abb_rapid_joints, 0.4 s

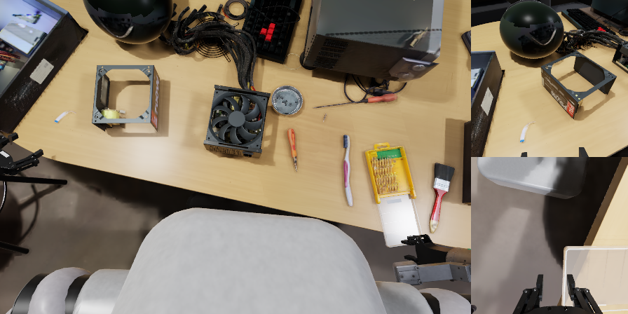R joints -80 32 51 -122 -30 -31 64, 57 -425 17, 5 15 -99, 98 19 8, 31. L joints 63 45 -57 -91 -39 4 -65, 254 524 141, 70 -41 -59, -49 -87 2, 70. Camera 120 25 834, 19 1 -98, 5 -100 0
T_ROB_R: MoveAbsJ [-79.7,31.5,50.8,-122.0,-30.1,-30.6,64.4], vmax, fine, tool0;
T_ROB_R: g_MoveTo 31.0;
T_ROB_L: MoveAbsJ [62.7,45.3,-57.2,-90.7,-38.8,3.9,-65.4], vmax, fine, tool0;
T_ROB_L: g_MoveTo 70.4;

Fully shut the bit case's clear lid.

T_ROB_R: MoveAbsJ [-74.3,20.8,51.8,-119.4,-36.6,-42.8,55.5], vmax, fine, tool0;
T_ROB_R: g_MoveTo 51.7;
